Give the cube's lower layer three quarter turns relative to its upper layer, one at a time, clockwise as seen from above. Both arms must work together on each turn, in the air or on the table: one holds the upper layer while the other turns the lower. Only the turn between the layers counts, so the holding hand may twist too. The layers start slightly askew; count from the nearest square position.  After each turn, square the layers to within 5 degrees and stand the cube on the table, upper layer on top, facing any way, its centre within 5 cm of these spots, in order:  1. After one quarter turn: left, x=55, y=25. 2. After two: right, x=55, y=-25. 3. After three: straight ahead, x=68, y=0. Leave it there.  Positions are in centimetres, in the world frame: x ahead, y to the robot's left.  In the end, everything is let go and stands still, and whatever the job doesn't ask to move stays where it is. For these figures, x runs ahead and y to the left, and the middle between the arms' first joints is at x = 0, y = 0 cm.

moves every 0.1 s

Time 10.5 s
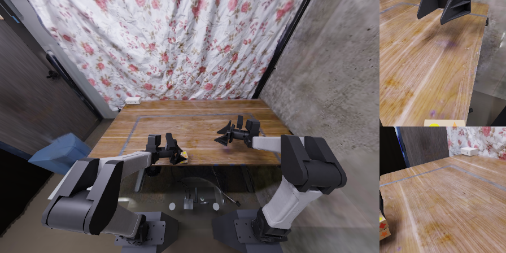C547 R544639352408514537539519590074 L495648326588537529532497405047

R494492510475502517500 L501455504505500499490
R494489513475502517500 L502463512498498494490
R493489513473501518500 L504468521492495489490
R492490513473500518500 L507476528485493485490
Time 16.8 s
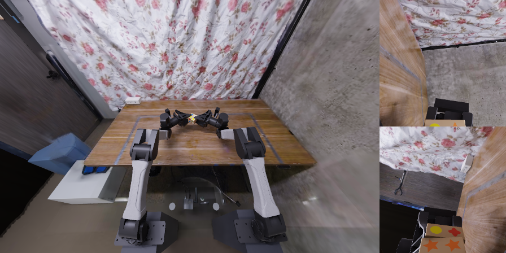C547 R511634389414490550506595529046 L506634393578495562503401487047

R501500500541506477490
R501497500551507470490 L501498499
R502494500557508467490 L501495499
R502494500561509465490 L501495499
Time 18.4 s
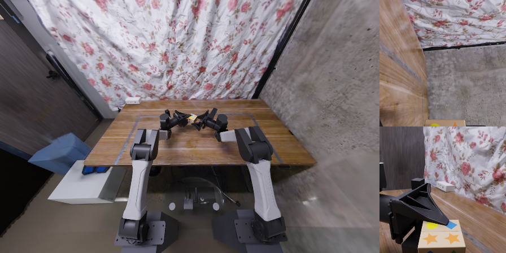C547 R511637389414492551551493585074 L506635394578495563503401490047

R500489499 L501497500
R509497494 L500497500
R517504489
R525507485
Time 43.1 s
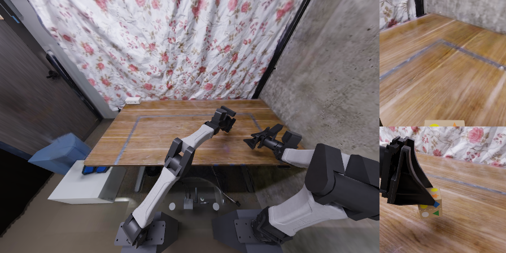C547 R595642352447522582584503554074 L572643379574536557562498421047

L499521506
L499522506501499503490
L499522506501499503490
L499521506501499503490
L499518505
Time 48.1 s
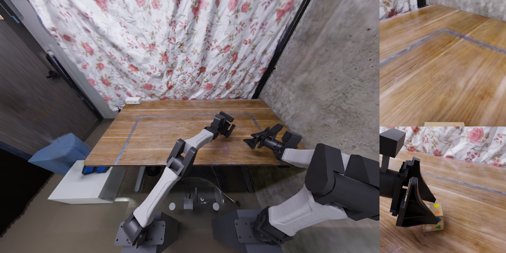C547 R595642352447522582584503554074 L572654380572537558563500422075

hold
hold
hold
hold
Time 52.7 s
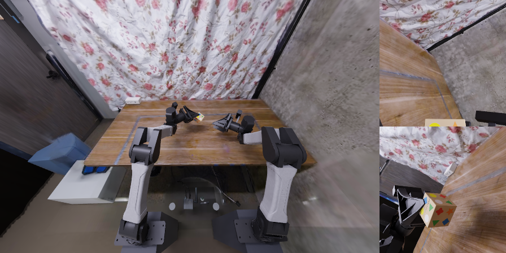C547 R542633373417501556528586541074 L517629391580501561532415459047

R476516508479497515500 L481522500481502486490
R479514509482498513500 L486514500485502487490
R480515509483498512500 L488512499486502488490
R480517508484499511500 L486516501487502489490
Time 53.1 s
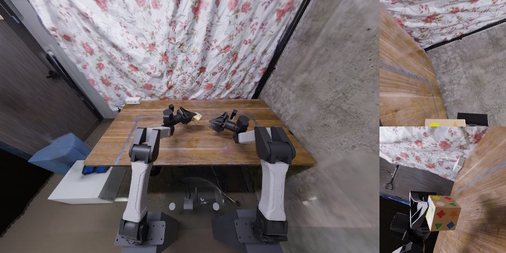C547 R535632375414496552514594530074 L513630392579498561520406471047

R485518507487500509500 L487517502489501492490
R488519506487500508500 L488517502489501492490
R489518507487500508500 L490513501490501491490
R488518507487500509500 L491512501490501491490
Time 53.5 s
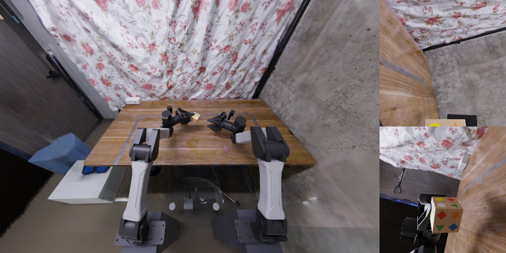C547 R533632376414493551506597525074 L511630393579496562513403477047

R487518507487499509500 L490513501489501490490
R487519507486499510500 L489514502489500490490
R490520506488500507500 L490515502490500493490
R493520504489500505500 L492516502492500495490
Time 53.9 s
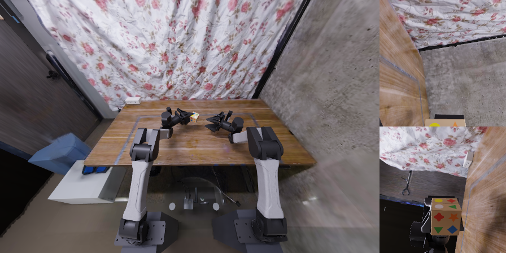C547 R530632377414489549499598519074 L510630393578493562506402482047

R495519503492501503500 L493515501494501497490
R495519503493501502500 L494516501495501498490
R495520503494501501500 L494516501496501499490
R495520503494501501500 L493515501496500499490
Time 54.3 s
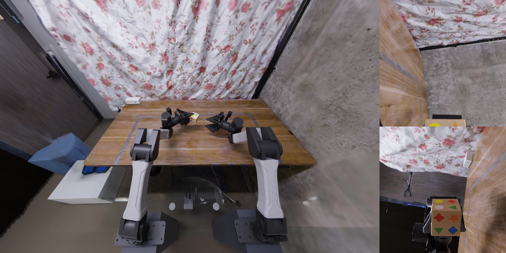C547 R530632378414489550497599517074 L509631393578494562504401485047

R496518502495501501500 L494512501497500499490
R497511501497501501500 L496506500
R499504501
L501500498
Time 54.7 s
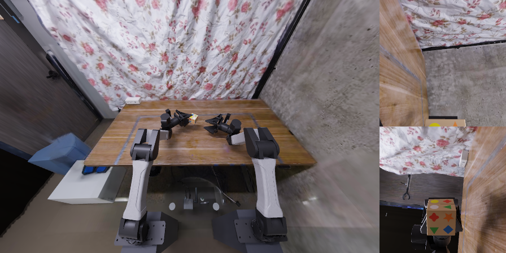C547 R529636378414491551496599512074 L507634393578495563503401488047

L502500499
hold
hold
R489498507
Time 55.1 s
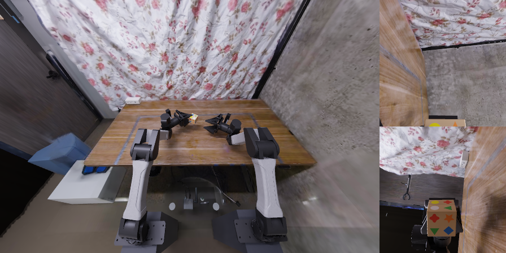C547 R529636379415491551496599512074 L508634393578495562503401488047

R478496515499499500500
R469494520
R466494521501499500500
R472496518
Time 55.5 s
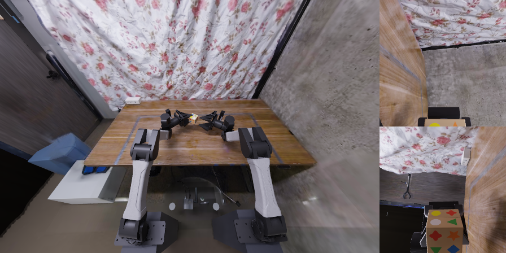C547 R519634384413491549495599511074 L508634393578495562503401488047

R479498516501500500500
R486500513
R490501511
R493501507
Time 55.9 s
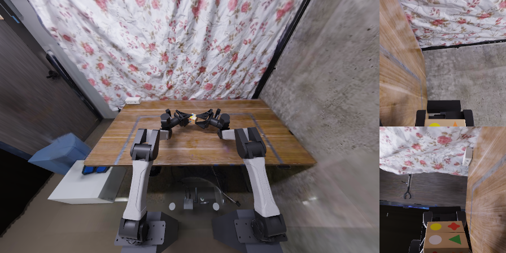C547 R513633388413490549495599511074 L508634393578495562503401488047

R494501505
R496502504
R497502503
R498503502500500499460
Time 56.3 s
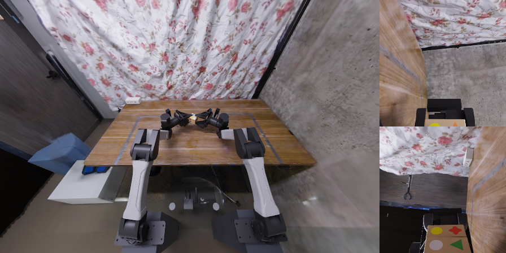C547 R512633389413490549495599511066 L508634393578495562503401488047

R499503502500500499460
R499503502500500499471
R500498501502500499485
R500498501502500499485
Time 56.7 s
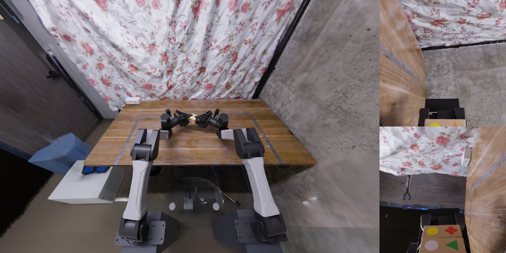C547 R512634389413491549495599510046 L507634393578495562503401488047

R500498501501500500485
R500498501515501492490
R500498501529503485490
R500498500546505475490
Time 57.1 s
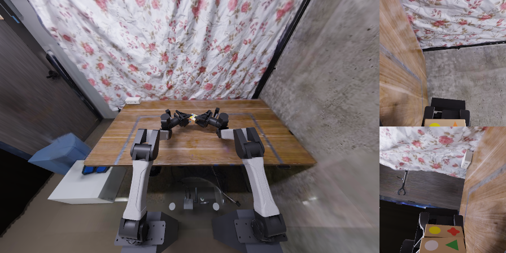C547 R512635389413491548501598520046 L507635393577495563503401488047

R501497500558507468490 L500498499
R501494499567509464490 L500494498
R502494499571510462490 L500494498
R503494499570510462490 L500495498
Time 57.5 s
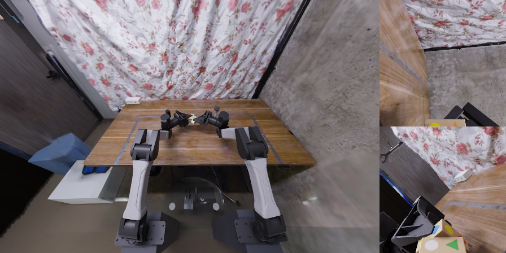C547 R511636389412491547534558574046 L507635394577496563503401489047

R502494500569509463490 L500494499
R502493500556508470490 L500494499
R503493500544507476490 L501495499
R504493499528505485490 L501495499
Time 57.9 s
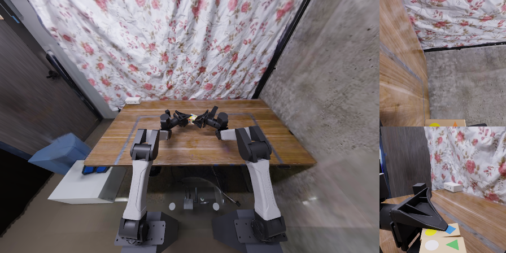C547 R510636389412491547547502588046 L506635394577496563504401489047

R505493499516504491490 L502495498
R505493498508503496530 L502496498
R505493498504503498530 L503496498
R505493497502503499523 L503496498
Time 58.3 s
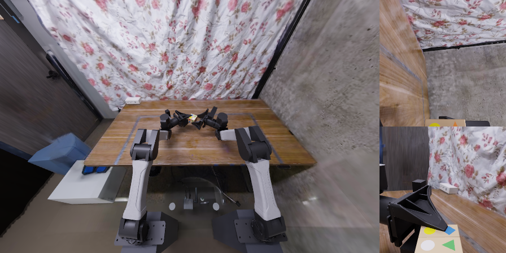C547 R511637390412491548548491587074 L506635393578495563504401488047

R505493495 L502497500
R503491496 L501497501
R502488498 L500497501
R501490499 L499497501
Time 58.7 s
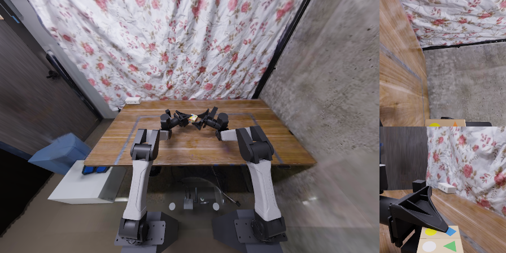C547 R511636389413491549549490586074 L507635393578495562503401488047

R510497494 L499497501
R518504490 L499497501
R525508485
R529507485
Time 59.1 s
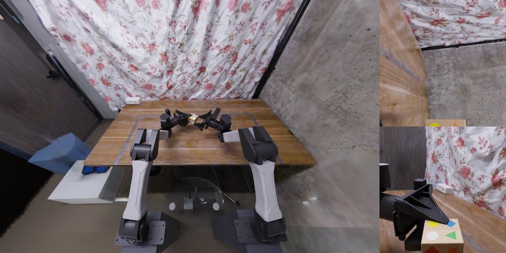C547 R516635386414490550551489585074 L507634393578494562503401487047

R527505486
R518503487499497500500 L499502501
R512502488498496500500 L499502501
R510502488498496500500
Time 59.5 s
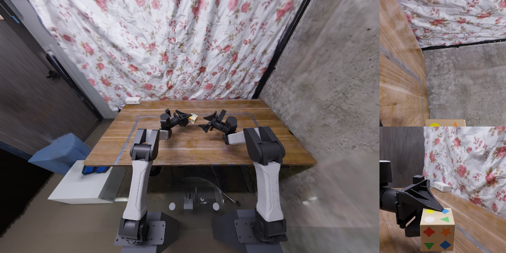C547 R523636383414491551552488585074 L507634393578495562503401487047

R509502489498496501500
R509503491498496501500
R508504492498496501500
R508504491498497501500
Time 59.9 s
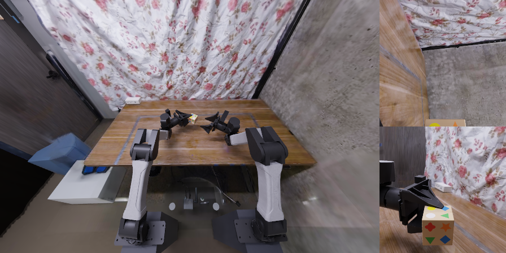C547 R526636381414490550551487585074 L507634393578495562503401487047

R508504491497497500500
R507503492497497500500
R504501494498497500500
R502502495498497501500
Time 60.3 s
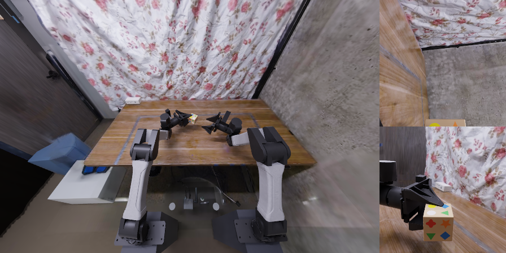C547 R528635380414490550551487585074 L507634393578495562503401487047

R500503496498497501500
R500504496497497501500
R501505497497497500500
R501505497497498500500
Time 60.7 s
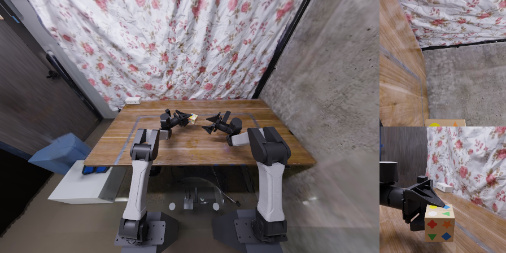C547 R528635380413490549550488586074 L507634393578495562503401487047

R501505498498498500500
R500504499
R500504499
R500504500
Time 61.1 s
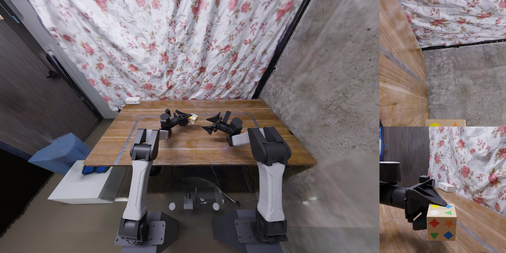C547 R528635379413490548549488587074 L507634393578495562503401487047

R500503501
R500503501
R500503501
R500503501
R500502501
R500502501
R500502501
R500502501
R500502501
R500502500
hold
R500502501
R510504496496504499500 L501500502504500507490
R521505491492508497500 L502499505509500515490
R533504486491511495500 L502493509515501519490
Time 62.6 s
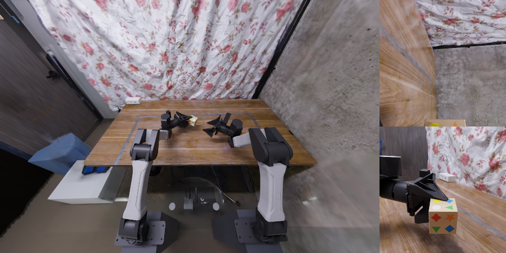C547 R531643376414498551551499586074 L507640393578505562511401494047

R541490488496513494500 L503477512522502520490
R537478493502512494500 L503467513524502518490
R538480494502512494500 L504468513524502518490
R539488493499512493500 L505471514523502519490
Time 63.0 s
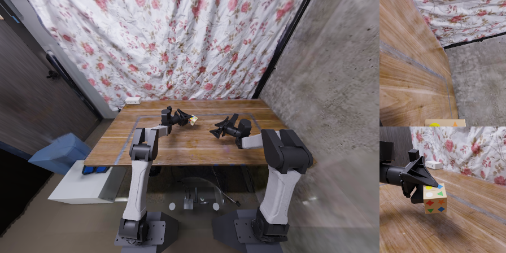C547 R544642373420508560560504580074 L507640397578512562528406483047

R536493493498511494500 L506473513522502517490
R531491496500510494500 L507474515523503519490
R524489497501509494500 L508477517524503521490
R514488498502506495500 L508481519525503524490
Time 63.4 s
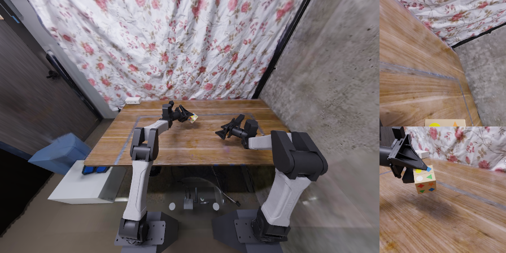C547 R553644371426515566567508574074 L507637400576518562542414473047

R508487499504504496500 L508489520525503525490
R504487500505503497500 L508501519524503526490
R503488499504503497500 L507513519523502527490
R503488499504502498500 L506527517520502527490
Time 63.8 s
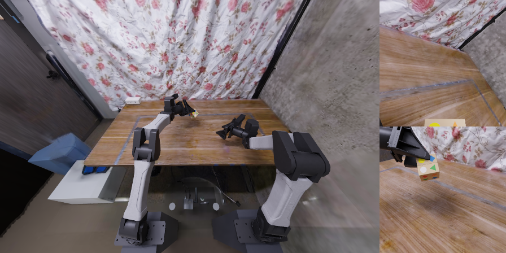C547 R554644371428516567569506572074 L509631406573523565562437453047

R503488499504502498500 L505535516518502528490
R502489500504502498500 L504536515517501528490
R502494500 L503532514518501528490
R501498500 L503526513519501527490
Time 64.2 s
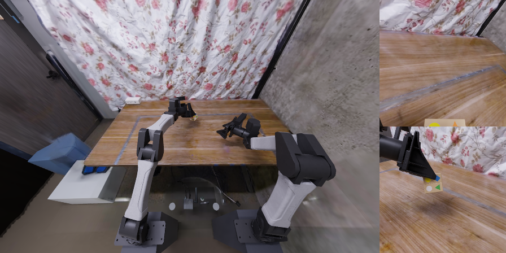C547 R555641371429515569570503572074 L510639408566532568575462446047

L503522513519502527490
L502523511517502528490
L501523510516501528490
L501521509513501521490
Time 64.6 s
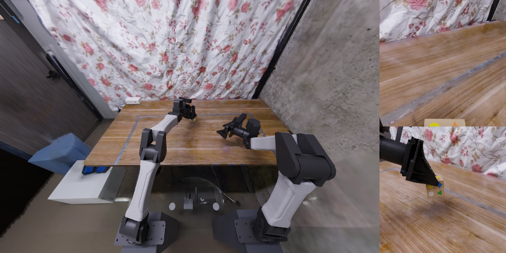C547 R555641371429515569570502571074 L510642410559536573580490441047

L501521508508501513490
L500523506504501508490
L500526505502501505490
L501527504501501503490
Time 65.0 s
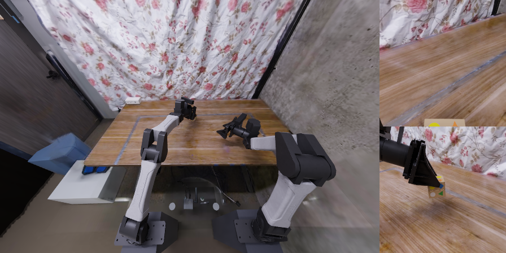C547 R555641371429515569570502571074 L510643412556535575580499440047

L502525502500501503490
L502525500499501503490
L502525500498502503490
L503525500498502502490
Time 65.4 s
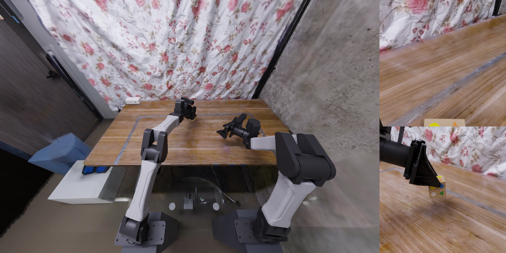C547 R555641371429515569570502571074 L510643412556535575580500441047

L503524500498502502490
L503523500499502502490
L503517500
L502508500
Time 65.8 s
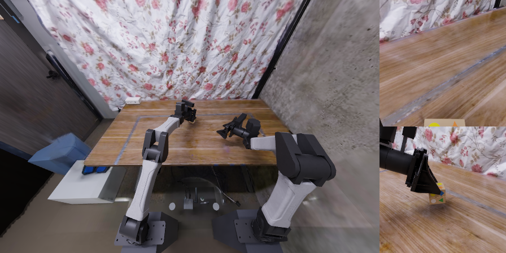C547 R555641371429515569570502571074 L510649412555538574580500440047

L502501500
L502499499
L502500499
L502501499
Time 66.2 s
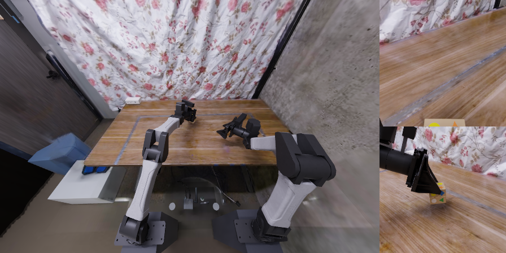C547 R555641371429515569570502571074 L510649412556537575580501440047

L502501498
L502501498
L501501499
hold
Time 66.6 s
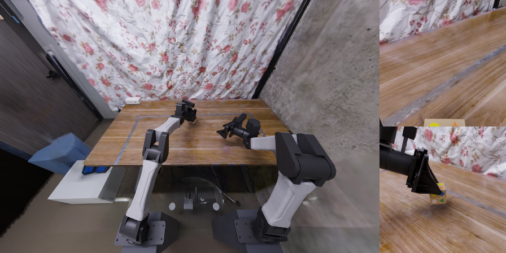C547 R555641371429515569570502571074 L510649412556537574580501440047

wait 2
L500506499
L500510499
L500513499
L500510499
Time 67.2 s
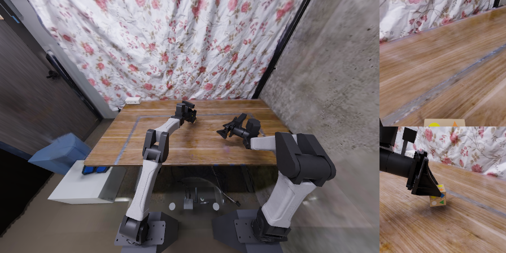C547 R555641371429515569570502571074 L510650412556536575580501440047

L500510500
L500513500
L500515500
L500514499
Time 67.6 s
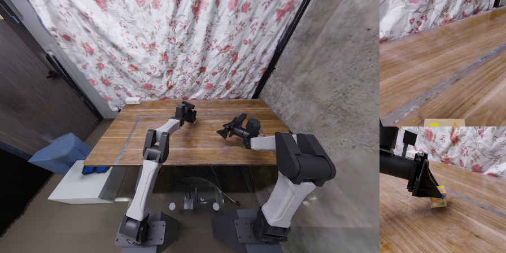C547 R555641371429515569570502571074 L510652412556536575580501440047

L499513499
L500511499
L500509499
L500508499
